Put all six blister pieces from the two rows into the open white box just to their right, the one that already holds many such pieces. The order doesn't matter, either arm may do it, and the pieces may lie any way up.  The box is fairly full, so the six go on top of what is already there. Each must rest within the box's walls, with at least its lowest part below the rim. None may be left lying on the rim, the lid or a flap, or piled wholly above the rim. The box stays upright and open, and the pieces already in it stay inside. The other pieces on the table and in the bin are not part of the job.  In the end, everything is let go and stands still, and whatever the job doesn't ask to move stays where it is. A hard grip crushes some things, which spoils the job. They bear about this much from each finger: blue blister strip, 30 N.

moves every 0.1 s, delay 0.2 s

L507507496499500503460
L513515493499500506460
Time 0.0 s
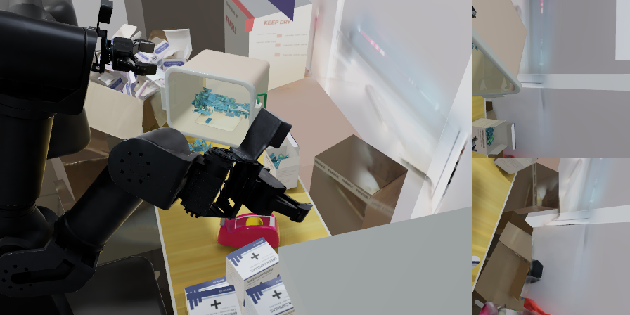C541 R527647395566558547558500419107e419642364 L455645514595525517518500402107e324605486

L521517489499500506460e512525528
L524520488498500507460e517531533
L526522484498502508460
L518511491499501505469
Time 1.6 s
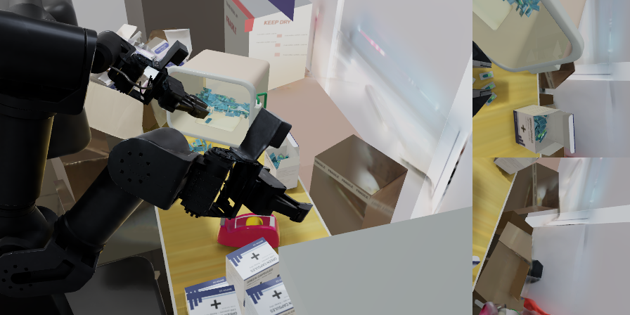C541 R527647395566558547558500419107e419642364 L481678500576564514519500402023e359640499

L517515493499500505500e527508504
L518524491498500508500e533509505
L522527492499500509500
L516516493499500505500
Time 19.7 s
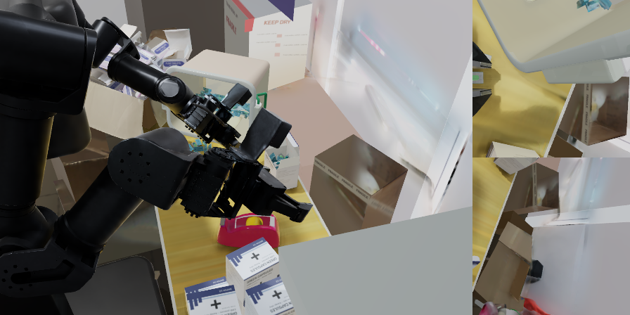C541 R527647395566558547558500419107e419642364 L504711501542584535564499423022e409640522

L498502499
hold
hold
hold
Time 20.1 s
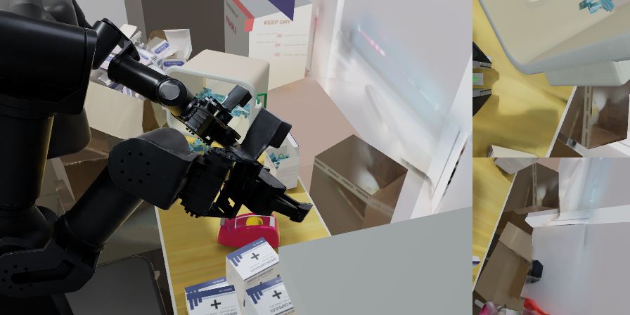C541 R527647395566558547558500419107e419642364 L503712501542584535565500424022e409640521

hold
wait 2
L500503500500500500490
L500506500500500500490
L499510500500500501493
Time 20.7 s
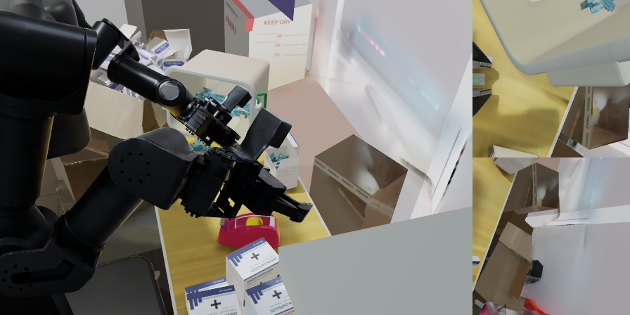C541 R527647395566558547558500419107e419642364 L503713500542584535565500424021e409640521

L499512499
L500509500
L500506500
L501503501500500500493
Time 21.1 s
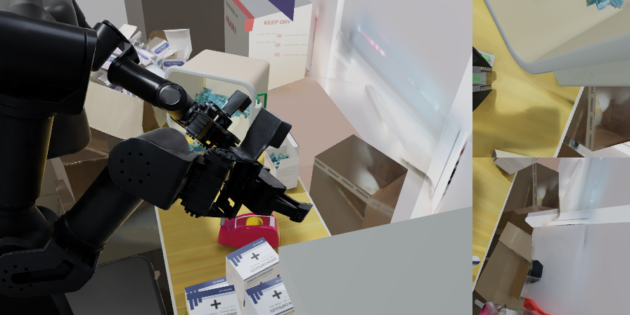C541 R527647395566558547558500419107e419642364 L503716500541584535565500424013e410641519

L500501500500500500493
L500501500500500500495
L499502500
L499502500
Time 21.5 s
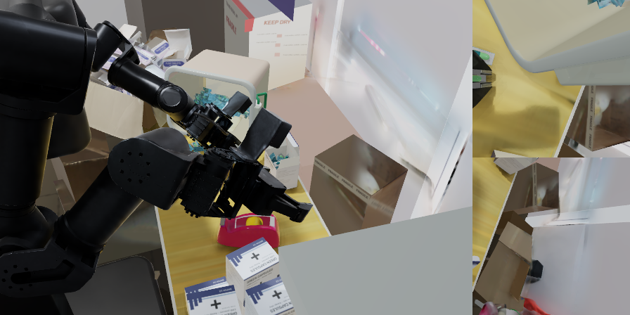C541 R527647395566558547558500419107e419642364 L504717500542584535565500424007e410641519

L498502500
L498484500500500500505
L498467500
L503473501
L504489502
L502497502
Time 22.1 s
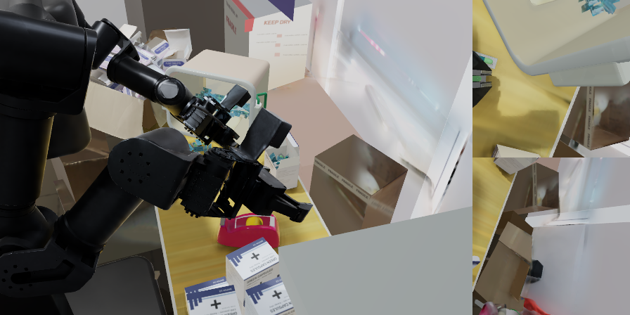C541 R527647395566558547558500419107e419642364 L502710500541584535565500424006e409640521

L502497502
L502497502
L502498502
hold
hold
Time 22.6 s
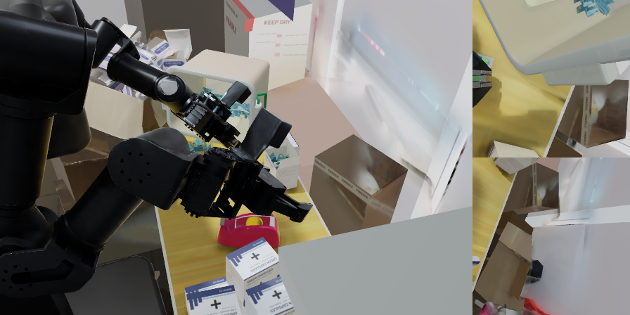C541 R527647395566558547558500419107e419642364 L503709500541584535565500424006e408640522

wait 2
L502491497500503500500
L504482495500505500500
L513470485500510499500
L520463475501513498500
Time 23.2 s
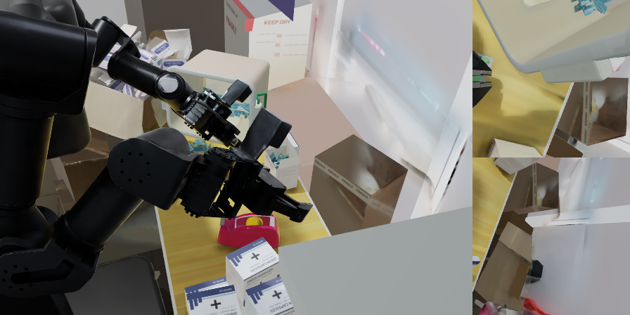C541 R527647395566558547558500419107e419642364 L503707500542584534563500422006e409639523

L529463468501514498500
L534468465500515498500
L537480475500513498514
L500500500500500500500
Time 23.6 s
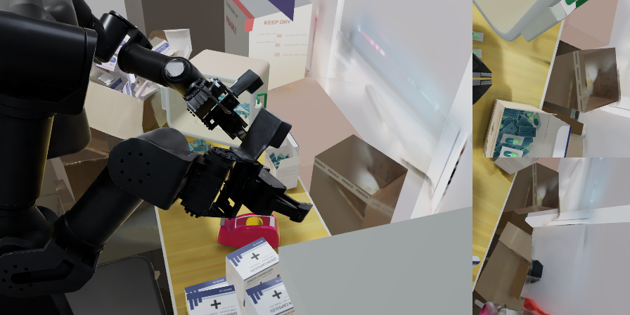C541 R527647395566558547558500419107e419642364 L511694489548583526548500412002e416637524

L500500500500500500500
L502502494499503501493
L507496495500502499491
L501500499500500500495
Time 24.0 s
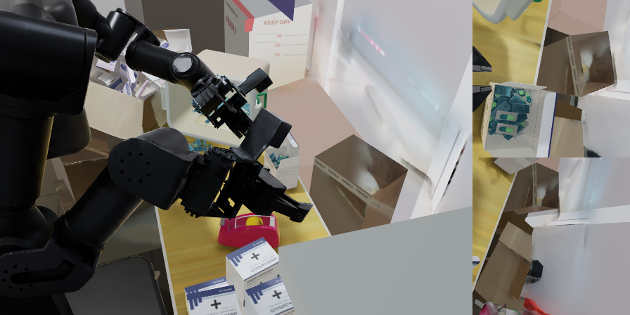C541 R527647395566558547558500419107e419642364 L516691486551583523542499409013e421635523

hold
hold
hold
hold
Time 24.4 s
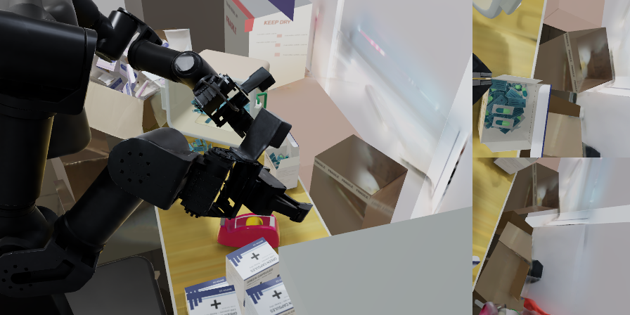C541 R527647395566558547558500419107e419642364 L517690485551583522541499409002e422635523

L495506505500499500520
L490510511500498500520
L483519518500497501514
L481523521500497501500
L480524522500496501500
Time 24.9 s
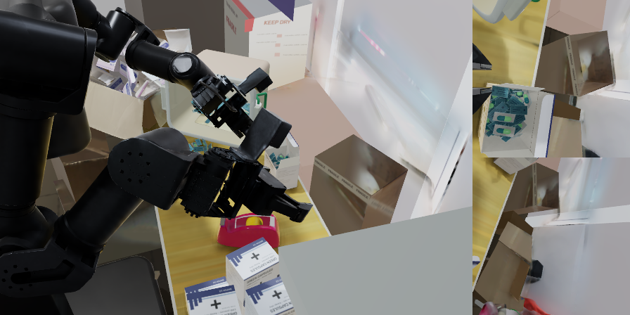C541 R527647395566558547558500419107e419642364 L516692487551583523543499410019e420635524

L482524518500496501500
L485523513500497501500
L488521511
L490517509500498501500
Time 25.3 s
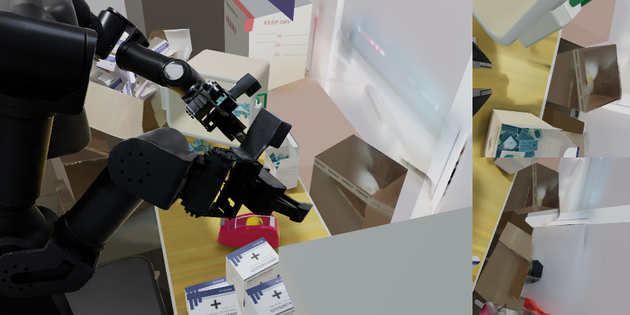C541 R527647395566558547558500419107e419642364 L509702496549583526548499412022e413636527

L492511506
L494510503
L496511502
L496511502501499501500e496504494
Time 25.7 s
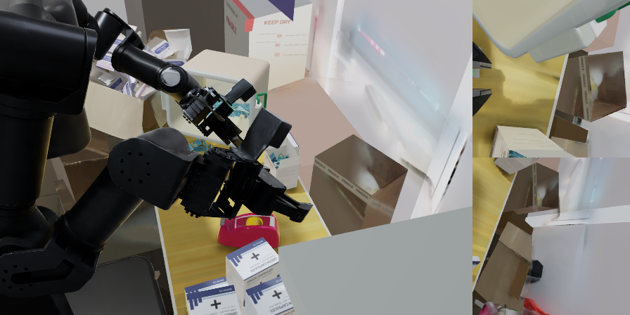C541 R527647395566558547558500419107e419642364 L506707499548583527549499413022e410637527

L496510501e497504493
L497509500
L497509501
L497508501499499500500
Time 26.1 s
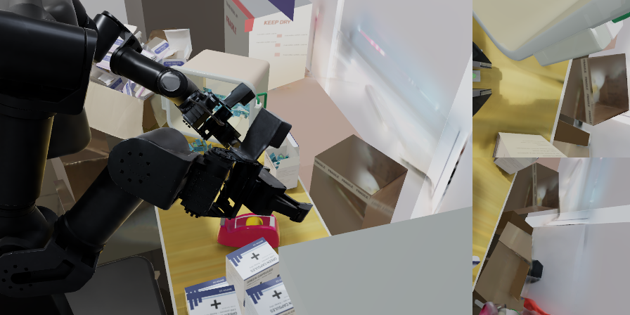C541 R527647395566558547558500419107e419642364 L505710500548583528550500413022e410638526

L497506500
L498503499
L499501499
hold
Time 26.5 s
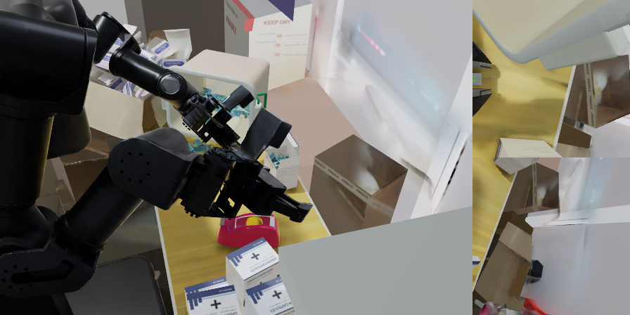C541 R527647395566558547558500419107e419642364 L505713500547584528551500414022e409638525

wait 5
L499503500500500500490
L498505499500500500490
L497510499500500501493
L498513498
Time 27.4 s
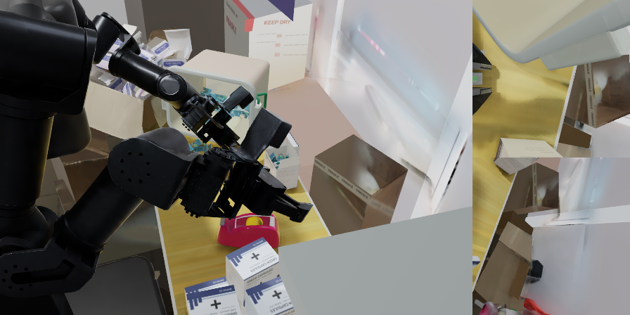C541 R527647395566558547558500419107e419642364 L505713500548583528551500414016e409638525

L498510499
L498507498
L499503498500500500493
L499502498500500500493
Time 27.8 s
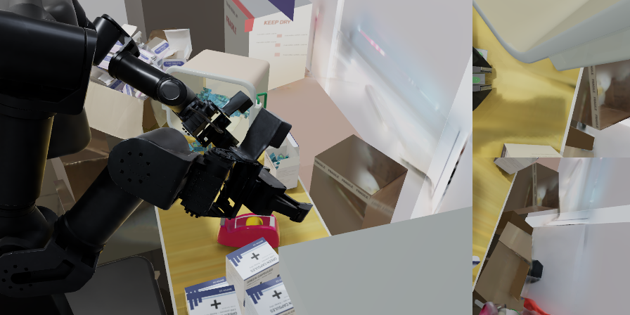C541 R527647395566558547558500419107e419642364 L504717500547584528551500414013e409639524

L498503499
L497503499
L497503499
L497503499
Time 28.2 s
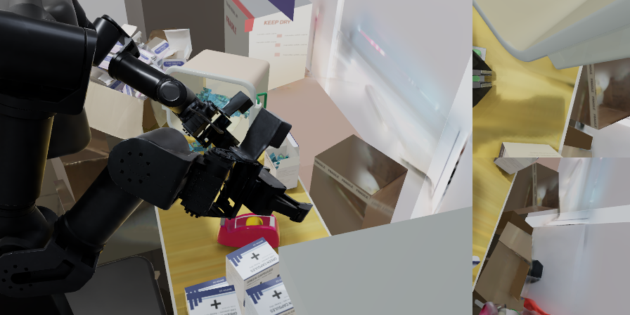C541 R527647395566558547558500419107e419642364 L505717500548583528551499414007e409639524

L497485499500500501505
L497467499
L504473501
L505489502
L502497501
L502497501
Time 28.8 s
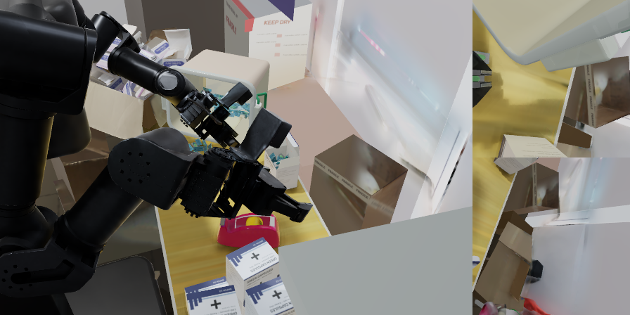C541 R527647395566558547558500419107e419642364 L503710500547584528551500414006e408638526

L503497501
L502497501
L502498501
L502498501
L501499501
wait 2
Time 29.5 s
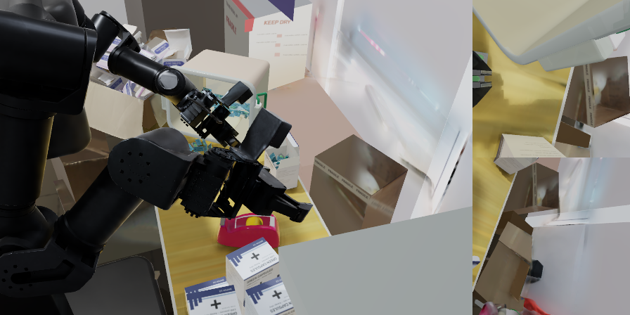C541 R527647395566558547558500419107e419642364 L504709500547584528551500414006e408638527

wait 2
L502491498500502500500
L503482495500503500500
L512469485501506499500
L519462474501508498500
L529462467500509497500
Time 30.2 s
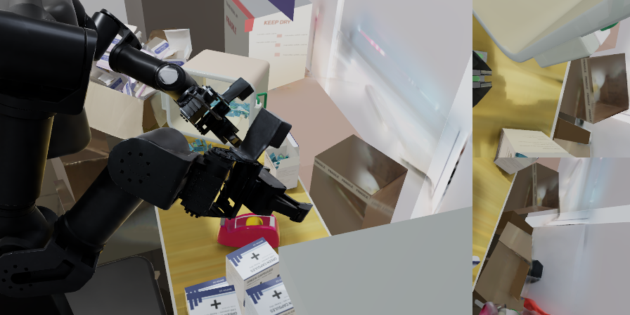C541 R527647395566558547558500419107e419642364 L504704498547584527548501413006e410637527

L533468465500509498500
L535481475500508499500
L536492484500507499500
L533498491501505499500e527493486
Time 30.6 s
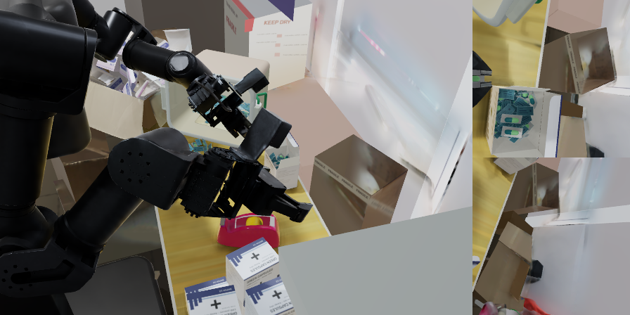C541 R527647395566558547558500419107e419642364 L515691486552583521537500407006e419635524

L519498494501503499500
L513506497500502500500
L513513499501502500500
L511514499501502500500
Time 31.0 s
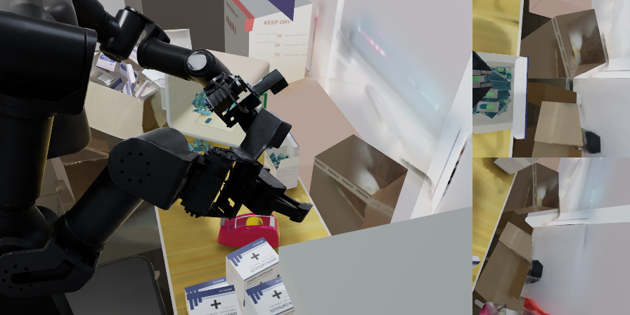C541 R527647395566558547558500419107e419642364 L526690482554582517531500405006e428633520

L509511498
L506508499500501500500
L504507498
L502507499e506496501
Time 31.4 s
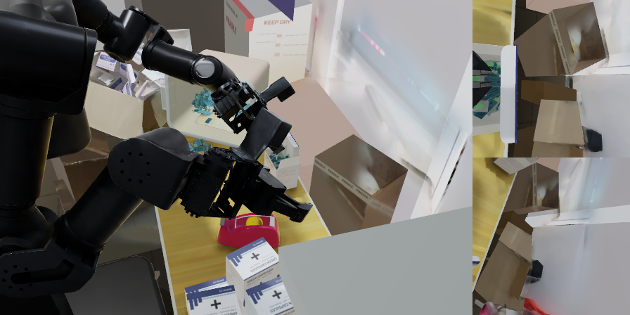C541 R527647395566558547558500419107e419642364 L530695482555582516529500404006e431632518

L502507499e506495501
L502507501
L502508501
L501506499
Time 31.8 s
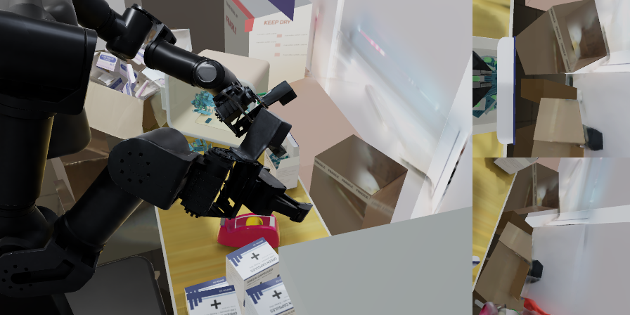C541 R527647395566558547558500419107e419642364 L531698482555582516529499404006e433631517

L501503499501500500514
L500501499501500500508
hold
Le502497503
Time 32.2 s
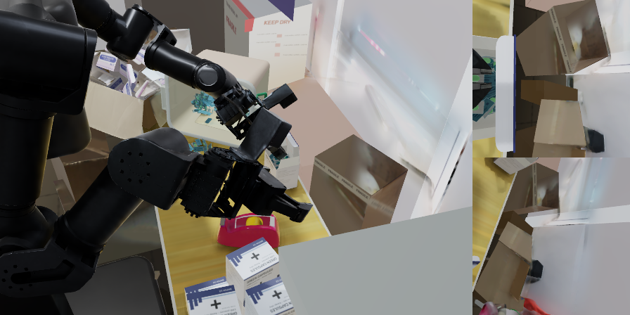C541 R527647395566558547558500419107e419642364 L531700482555582517529500404012e434631517

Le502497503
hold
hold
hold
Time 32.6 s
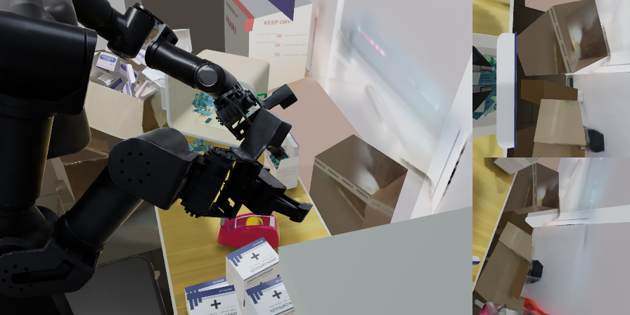C541 R527647395566558547558500419107e419642364 L531700481555582517529500404015e434630517

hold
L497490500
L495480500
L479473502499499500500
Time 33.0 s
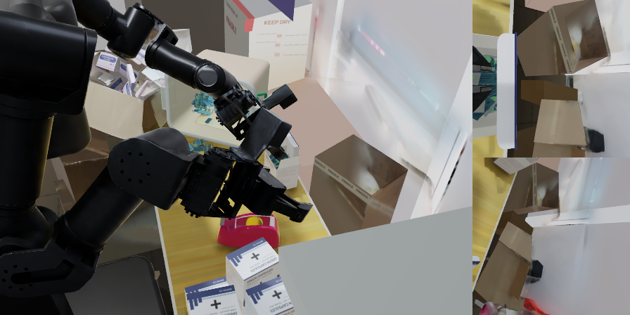C541 R527647395566558547558500419107e419642364 L531699482555582517529501404015e433630518

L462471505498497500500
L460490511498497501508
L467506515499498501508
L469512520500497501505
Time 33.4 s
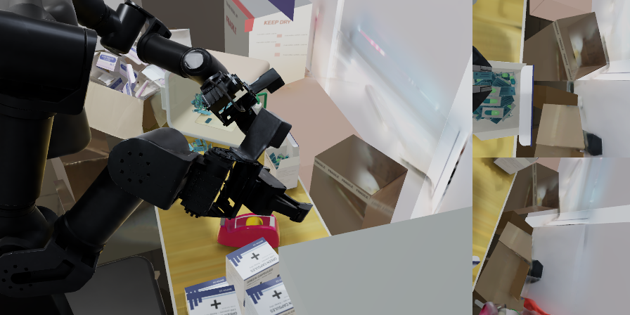C541 R527647395566558547558500419107e419642364 L521689484554582518532500405016e427631525

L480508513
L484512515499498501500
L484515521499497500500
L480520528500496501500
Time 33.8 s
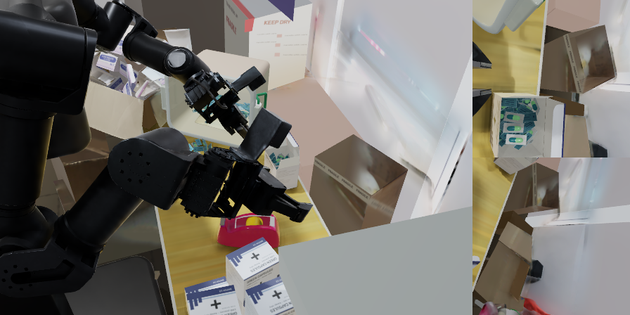C541 R527647395566558547558500419107e419642364 L511693491553583519535500406021e417632531

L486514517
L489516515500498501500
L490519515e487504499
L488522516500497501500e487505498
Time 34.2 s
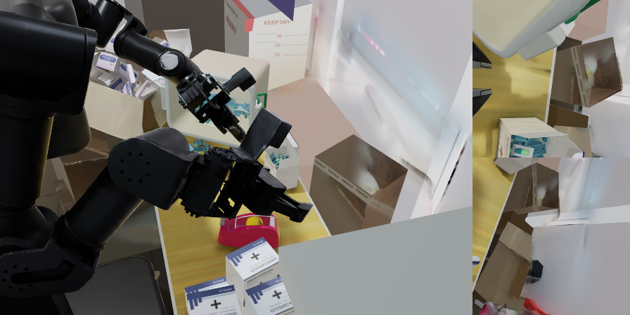C541 R527647395566558547558500419107e419642364 L506699499551583521538500408021e411632535

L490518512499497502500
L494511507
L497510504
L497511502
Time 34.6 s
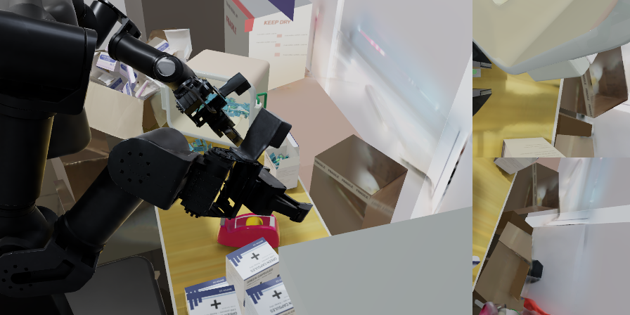C541 R527647395566558547558500419107e419642364 L503706505550584522541500409021e407633535

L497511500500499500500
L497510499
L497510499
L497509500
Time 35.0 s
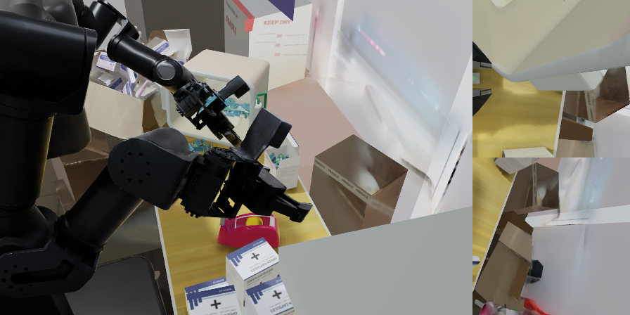C541 R527647395566558547558500419107e419642364 L502709507550583523542500409021e406633535

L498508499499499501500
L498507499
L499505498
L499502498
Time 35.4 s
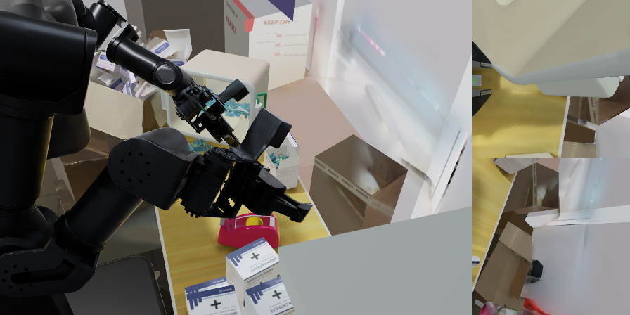C541 R527647395566558547558500419107e419642364 L502712507549584523542500409021e406634534

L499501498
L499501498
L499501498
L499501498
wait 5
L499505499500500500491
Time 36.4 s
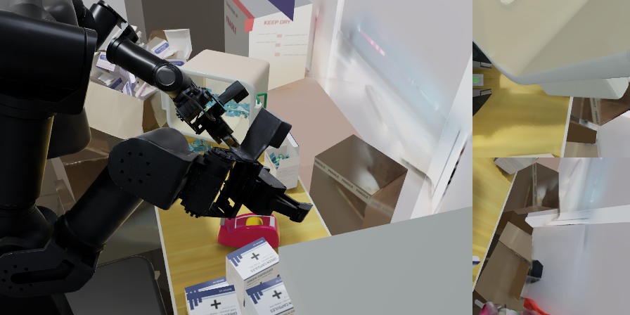C541 R527647395566558547558500419107e419642364 L501713507549584523543500410021e406634533

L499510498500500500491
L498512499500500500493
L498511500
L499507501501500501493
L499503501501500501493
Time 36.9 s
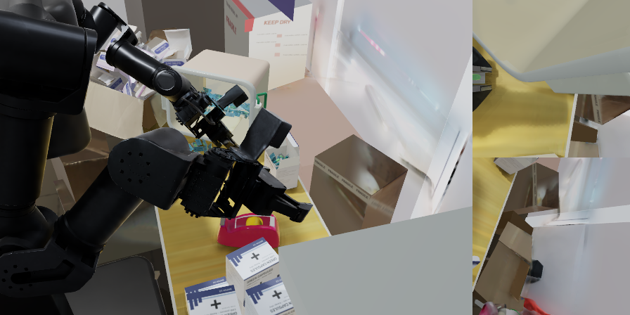C541 R527647395566558547558500419107e419642364 L501716506550584522542499409013e406635532

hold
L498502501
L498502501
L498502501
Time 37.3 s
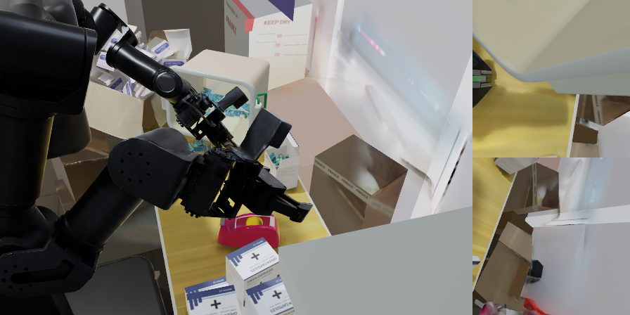C541 R527647395566558547558500419107e419642364 L501717506550584523543500410007e407635532

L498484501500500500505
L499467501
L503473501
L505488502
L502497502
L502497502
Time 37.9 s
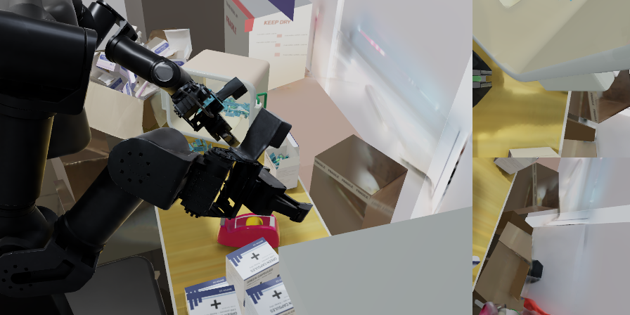C541 R527647395566558547558500419107e419642364 L500709506549584523542500409006e405634535

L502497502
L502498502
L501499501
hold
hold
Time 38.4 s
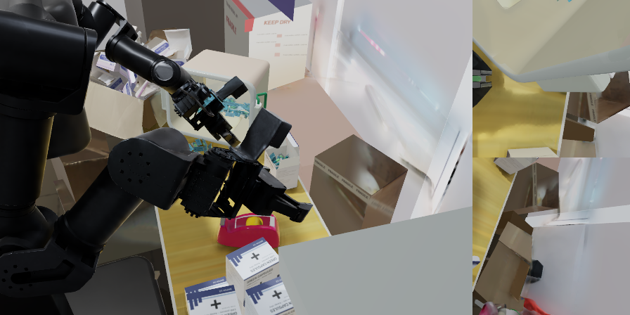C541 R527647395566558547558500419107e419642364 L501709506549584523542500409006e405633535

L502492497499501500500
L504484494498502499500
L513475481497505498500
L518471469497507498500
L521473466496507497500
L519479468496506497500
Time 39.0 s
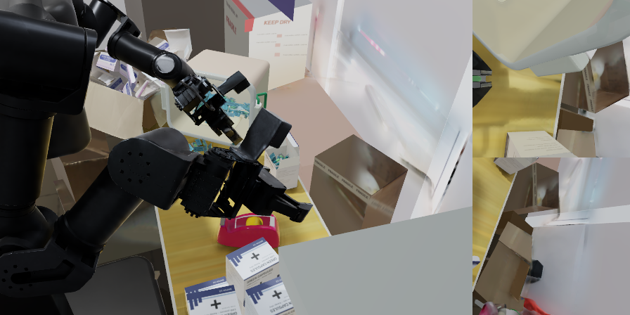C541 R527647395566558547558500419107e419642364 L503702501551584518538497408006e407633536

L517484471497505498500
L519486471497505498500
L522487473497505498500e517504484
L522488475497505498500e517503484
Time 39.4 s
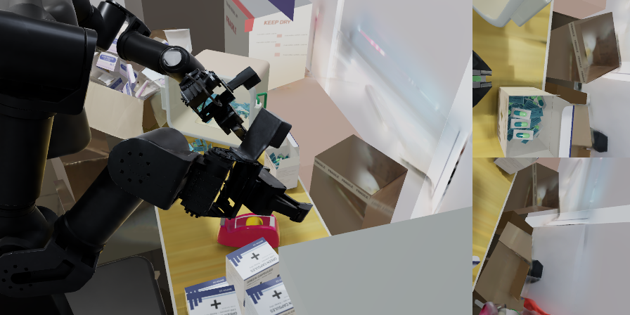C541 R527647395566558547558500419107e419642364 L511694489555583510530491405006e414633532

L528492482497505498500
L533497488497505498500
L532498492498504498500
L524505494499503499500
